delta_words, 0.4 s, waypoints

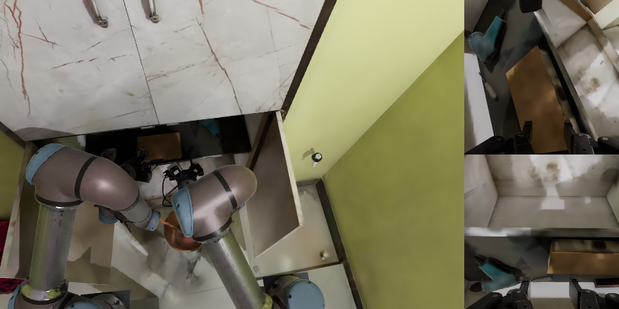R -110 1304 499, -15 60 79, -98 0 -19, 48. L -282 1321 524, 20 74 64, -22 67 -71, 40. Camera 2183, 6 92 39, 100 -7 0

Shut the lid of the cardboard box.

R right 0 close 1 L right 14 up 57 near 76 open 8
